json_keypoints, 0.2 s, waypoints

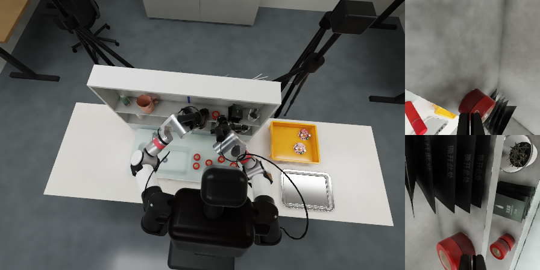R 487 -33 356, 70 8 -71, -71 -3 -70, 0. L 515 53 360, 61 -40 -68, 68 -17 71, 0. Camera 66 49 1331, 32 2 -95, 8 -100 1
{"right": {"points": [403.7, -42.5, 441.8, 494.4, -32.3, 363.2, 480.1, -32.9, 349.2]}, "left": {"points": [441.7, 101.4, 441.9, 521.7, 51.4, 367.0, 508.1, 54.9, 352.8]}}

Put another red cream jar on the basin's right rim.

{"right": {"points": [427.6, -48.2, 435.3, 518.4, -37.9, 356.9, 504.1, -38.5, 342.8]}, "left": {"points": [465.0, 90.7, 436.5, 545.1, 40.9, 361.7, 531.5, 44.3, 347.5]}}
